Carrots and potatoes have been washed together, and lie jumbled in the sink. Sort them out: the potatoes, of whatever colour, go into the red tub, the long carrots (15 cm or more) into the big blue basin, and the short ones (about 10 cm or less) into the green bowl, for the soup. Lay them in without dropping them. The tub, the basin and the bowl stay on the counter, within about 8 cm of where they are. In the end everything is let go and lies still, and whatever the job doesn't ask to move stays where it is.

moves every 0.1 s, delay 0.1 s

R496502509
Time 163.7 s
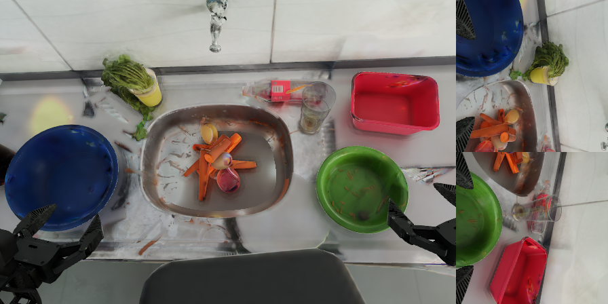C570 R580667289475558578595499531095e579626158 L412669284519556581598499478095e427631153

R492504519
R487504525500500501500e529513522
R485504526e531513525
R485506524497500501493
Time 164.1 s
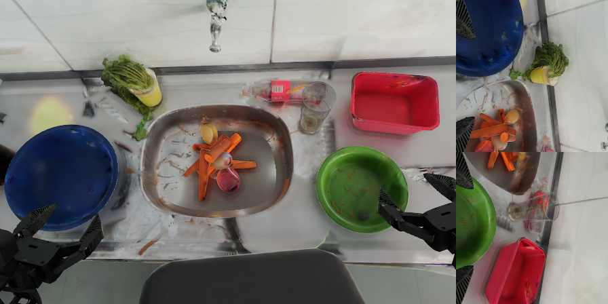C570 R577669296476558578596500529095e584631164 L412669284519556581598499478095e427631153

R484506525495501503493
R484501528496503504491
R484500528495504504494
R482499529495504505493e498538565
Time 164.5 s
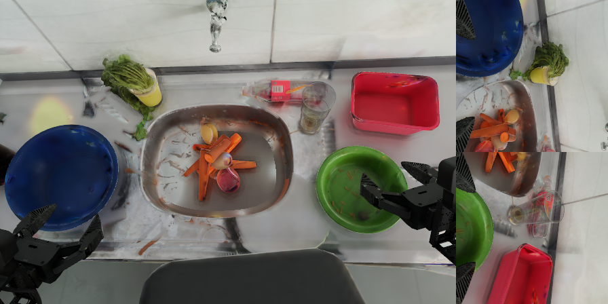C570 R571674303477565572597507525087e589643181 L412669284519556581598499478095e427631153

R482497530495505506500e495532568
R484499527494506505494
R483498528494506505495
R482504524492506505494
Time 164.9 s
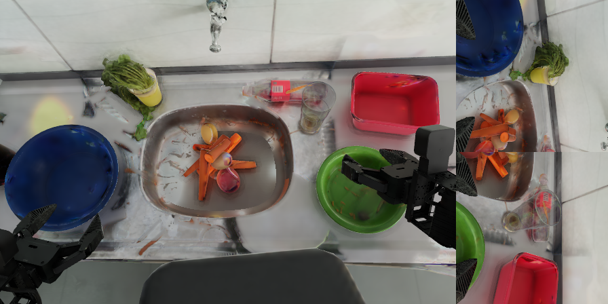C570 R563675312478571567598515516080e588654205 L412669284519556581598499478095e427631153

R479506524491507505495e521493536
R476506524491507506494e529486529
R479511515490505503495
R479509515491505503493
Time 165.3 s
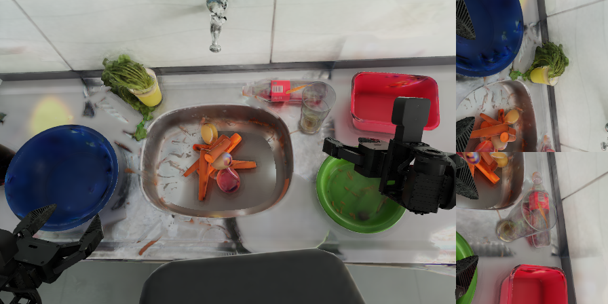C570 R554678320479577560597523503074e593652219 L412669284519556581598499478095e427631153

R477506516491506503495e507494530
R476505516492506503493e507493529
R477506514492506503495
R476506513492507503494
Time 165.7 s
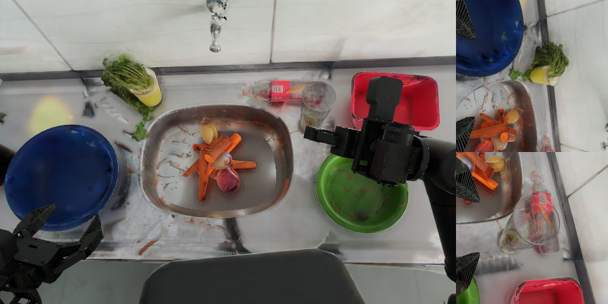C570 R545681325481584551596527490067e594650230 L412669284519556581598499478095e427631153

R473505513492507503500e494497528
R471504512492506504494e497494528
R477505511492506502495
R475505511492507502493
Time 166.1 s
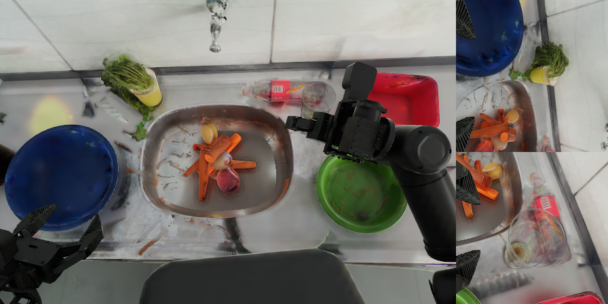C570 R535684330483589542593529476061e591649241 L412669284519556581598499478095e427631153

R471504510492508503495e503485530
R474505509492507501493e508480532
R477505508493507500495
R476505508493507500494
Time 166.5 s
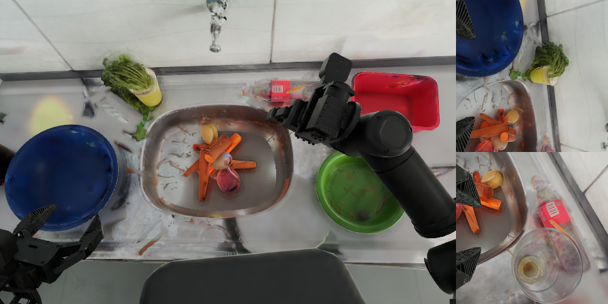C570 R524686332484593532588528462054e589645252 L412669284519556581598499478095e427631153

R474505506493507501495e495481532
R474505506493508500500
R476506507493508499500
R472506505492507500500
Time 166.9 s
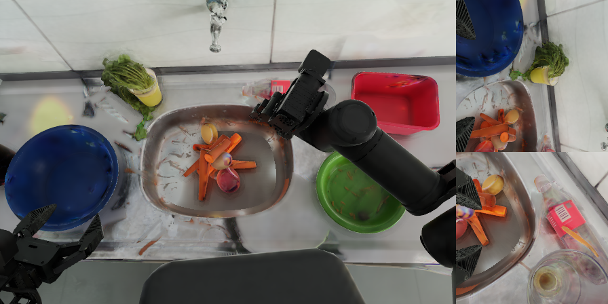C570 R513690334487596523582523448049e585639263 L412669284519556581598499478095e427631153

R473506504493507500500e481485527
R474507504494507500500
R474508503495506500500
R473511500495505500500
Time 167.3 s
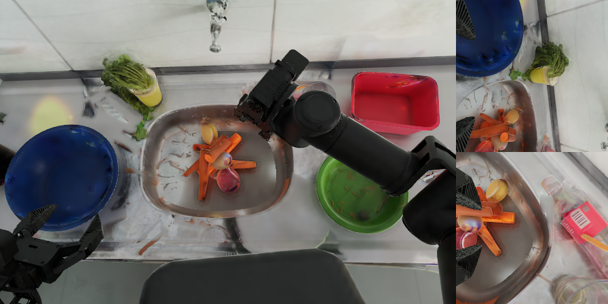C570 R503693334489598514576518437049e577636272 L412669284519556581598499478095e427631153

R473512499496503500500e478493515
R475514499e482491513
R479514502
R487509501
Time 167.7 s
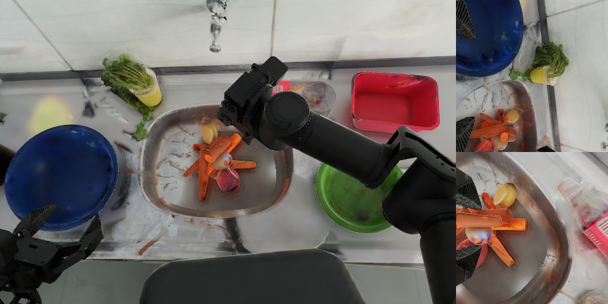C570 R493699334490599510573515434049e568634276 L412669284519556581598499478095e427631153

R490510500
R492512501e495491509
R491513499e496488510
R497507503
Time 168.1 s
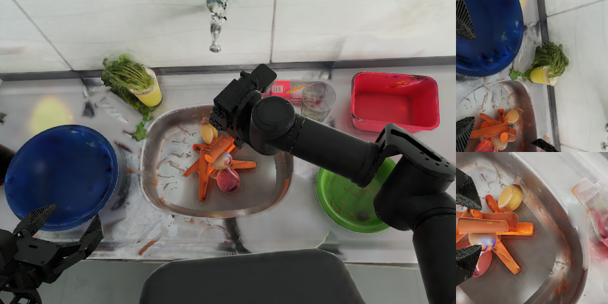C570 R488704333489599510573515434049e565633277 L412669284519556581598499478095e427631153

R498506503
R497507501
R499507501e499491506
R499507500e500489508
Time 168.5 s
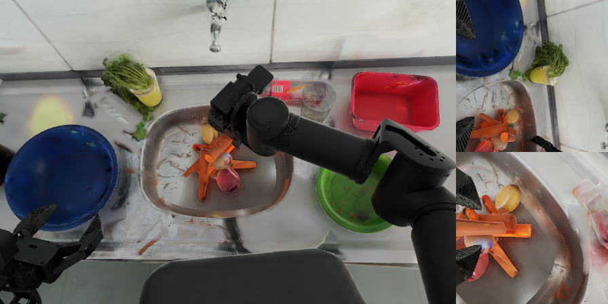C570 R486706333489599510573515434049e563632279 L412669284519556581598499478095e427631153

R503504504
R502504503
R500505501
R498504500
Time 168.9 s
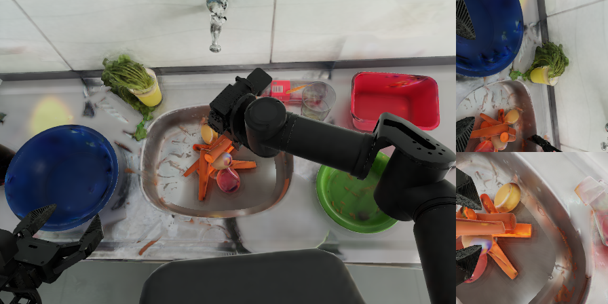C570 R486708334490599511573515434049e563629280 L412669284519556581598499478095e427631153

R499503499e499494504
Re500493504
R502499503
R501498502
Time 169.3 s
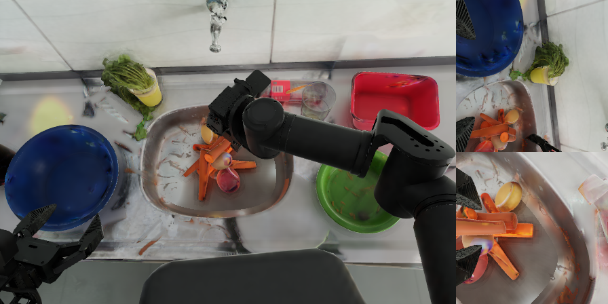C570 R486709333490599510574514434049e563628281 L412669284519556581598499478095e427631153

hold
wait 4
R501509501496503500500
R501519503493506500500
R499524504494505500500
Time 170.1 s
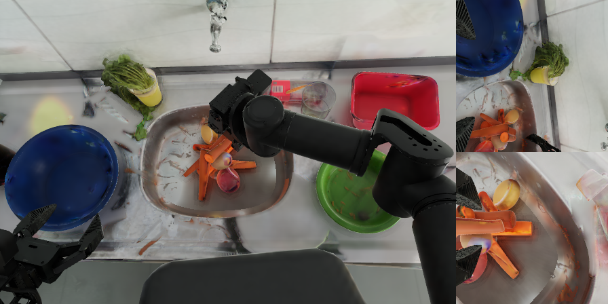C570 R487712334490599507571512431049e561628281 L412669284519556581598499478095e427631153

R497525501496503501500
R497524499
R497524499
R496519498
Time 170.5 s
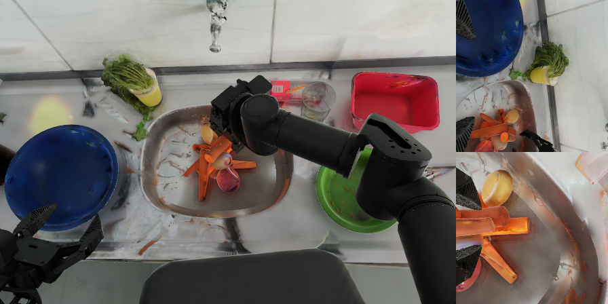C570 R486721335490599503568509428049e555630281 L412669284519556581598499478095e427631153

R497514498
R498507499500500500460
R499503499500500500460
R498501499500499500460
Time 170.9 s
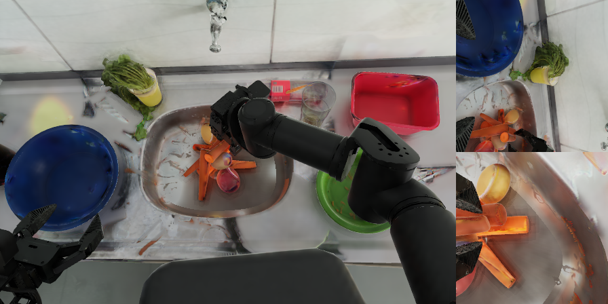C570 R486726335490599503568509428032e552631280 L412669284519556581598499478095e427631153

R499501499500499500477
R499501499500500500477
R499501499500500500477
R499493499
R499486499
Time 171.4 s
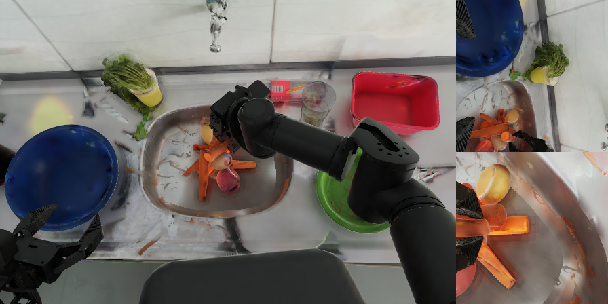C570 R485725335490599503569509428024e553631280 L412669284519556581598499478095e427631153

R500473501
R501464503
R500460504
R500461504e513482510
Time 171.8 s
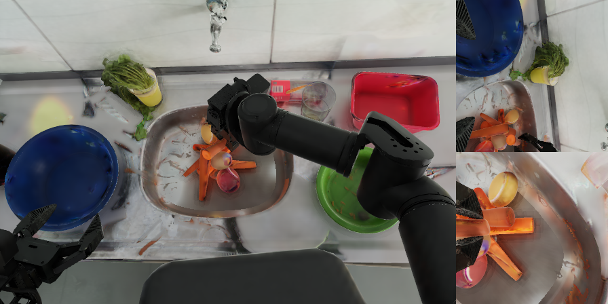C570 R485715334491600502569508428024e556629281 L412669284519556581598499478095e427631153

R500476504e507486508
R502490505
R502499501
hold
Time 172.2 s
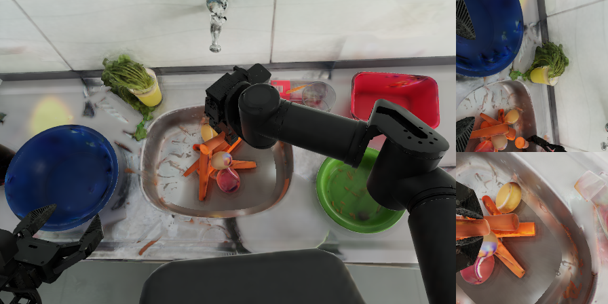C570 R485707335490599503569509428024e559625284 L412669284519556581598499478095e427631153

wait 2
R505486499
R510472496
R517470496501499500490
R522476493502497499490
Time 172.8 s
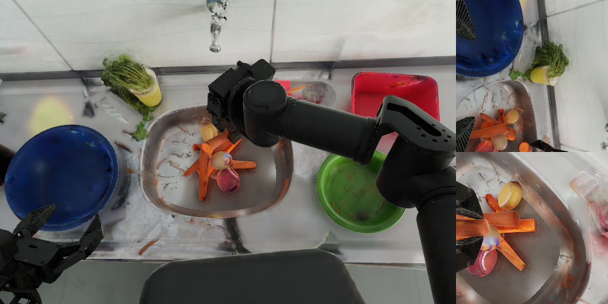C570 R488701333491600502569508428024e564623284 L412669284519556581598499478095e427631153

R525483491503496498490
R525486491504496498490e530483499
R526489490503496498490e529481498
R528489492504495497490
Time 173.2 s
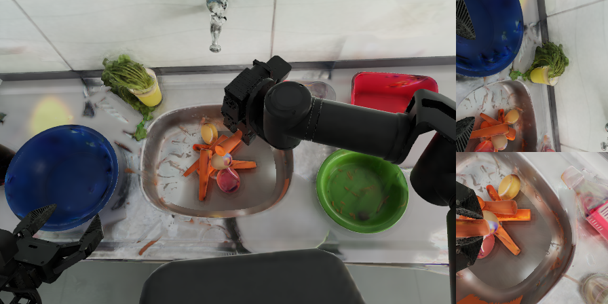C570 R497694329492600505573509432024e576618283 L412669284519556581598499478095e427631153

R528490492504495497490
R527492489503495497490
R527493489503495497490
R528494489503494497490e526482492
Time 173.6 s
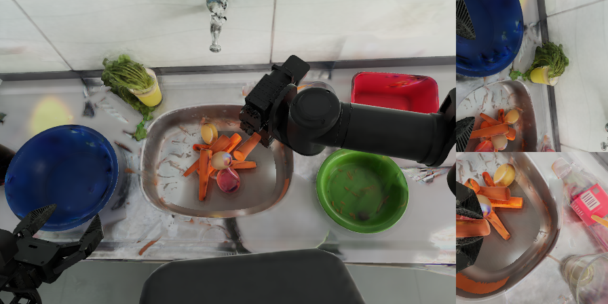C570 R508690326496599510578510438024e586614281 L412669284519556581598499478095e427631153

R528495489503495497490e525480491
R529494491504495496490
R527495490504495497490
R527496488503495497490
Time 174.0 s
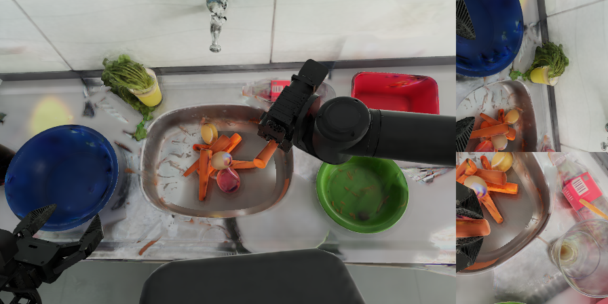C570 R519688321499599514583509445024e596608277 L412669284519556581598499478095e427631153

R528497488502495497490
R528497489502495497490e522484485
R528498489503495497490e521484484
R528497490504495497490
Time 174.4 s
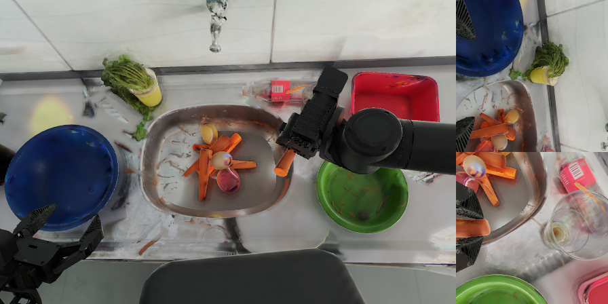C570 R530687317502598518587507452024e605604271 L412669284519556581598499478095e427631153

R528499489503495497490
R528500488502496496490
R528502488502496496490
R528503488502495497490
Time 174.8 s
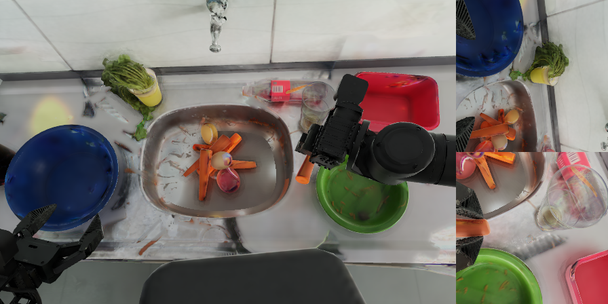C570 R542686313505597523591505458024e613600263 L412669284519556581598499478095e427631153

R528505488502495497490
R528506488503496496490
R525510488502496497490
R524513486501496497490
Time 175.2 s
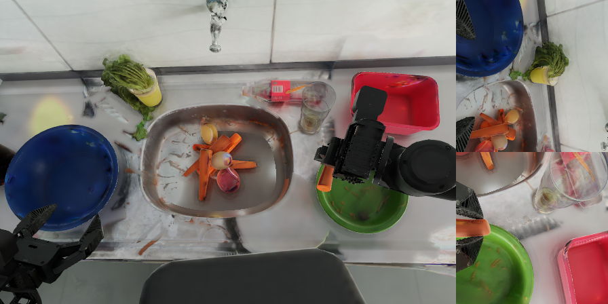C570 R553688309508596527594502465024e620598254 L412669284519556581598499478095e427631153

R524517488501497497490
R521520488501497498490
R518524490
R515526491
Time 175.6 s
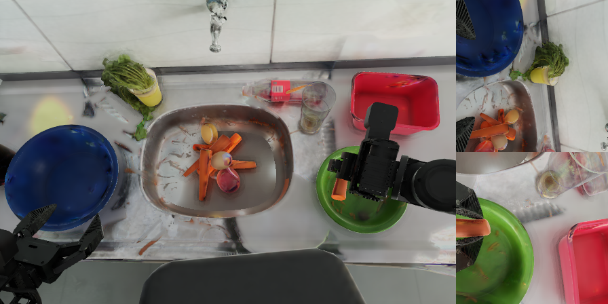C570 R561695305509595530595500470024e623598248 L412669284519556581598499478095e427631153

R509518494
R506515496
R504515499
R503516497
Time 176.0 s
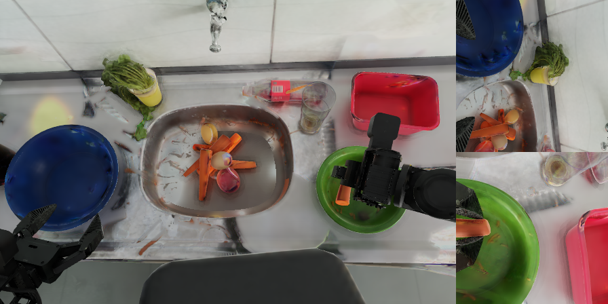C570 R565702304510595530595500470024e624599246 L412669284519556581598499478095e427631153

R501513498
R501509499
R500507499
R500507500
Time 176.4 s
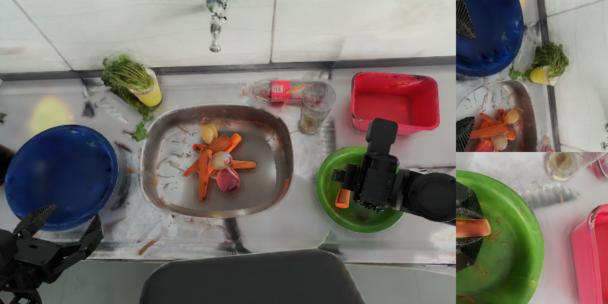C570 R565706303510595530595500470024e623600247 L412669284519556581598499478095e427631153

R500507500
R500507500
R500507500
R500506499
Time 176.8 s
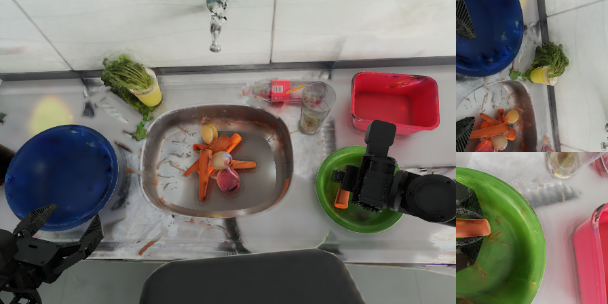C570 R565708303510595530595500470024e623601247 L412669284519556581598499478095e427631153

R500504500500500500514
R500504500500500500514
R500503500500500500512
R500502500500499500505
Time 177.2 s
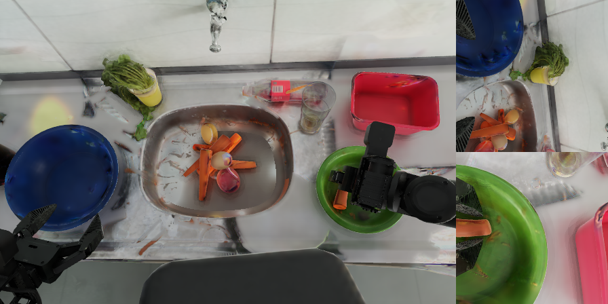C570 R566709303510595530595500469033e622602248 L412669284519556581598499478095e427631153

hold
hold
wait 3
R497488498
R496476497
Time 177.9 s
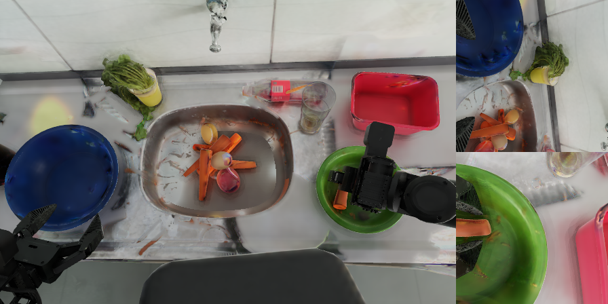C570 R565709303510595530595499470036e622601248 L412669284519556581598499478095e427631153

R487463502499495501500
R480458505497491502500
R476463512498488502500
R476472514499487502500
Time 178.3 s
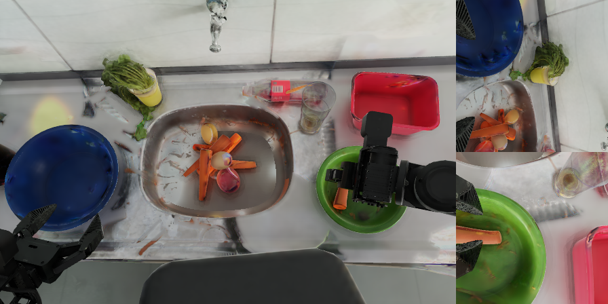C570 R559697301506597525598500479036e623597248 L412669284519556581598499478095e427631153

R475481513498487503505
R476485513498488503505
R475489514499488503509e490504519
R473491514499488503507e489506520
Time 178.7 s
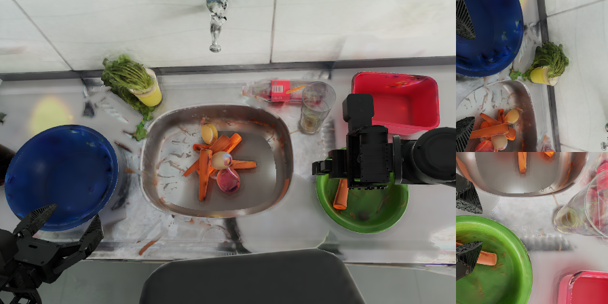C570 R549690305498598522600503498040e620596254 L412669284519556581598499478095e427631153

R472496511498488503509
R472498510498488503507
R473500512499488503509
R473501513499488503507
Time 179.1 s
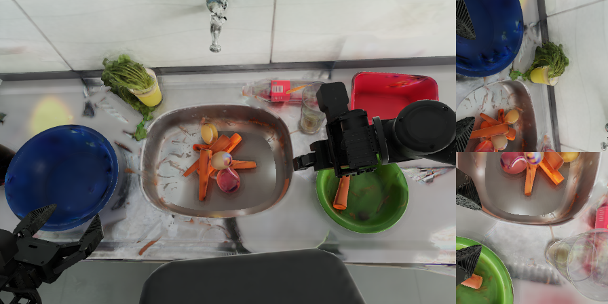C570 R538689308490598517598507516050e614597263 L412669284519556581598499478095e427631153

R474502512499488503509
R473503512500488504506
R474504512500488504509e482509518
R474505512500488503506e480510518
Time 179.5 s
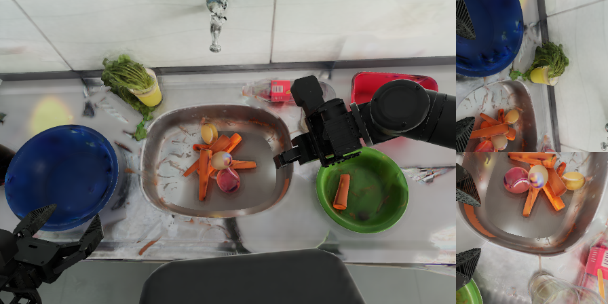C570 R528690312482598513593512533059e607599271 L412669284519556581598499478095e427631153

R473508510499488504509
R473510509499488504506
R475510510500489504509
R475510509501488505507
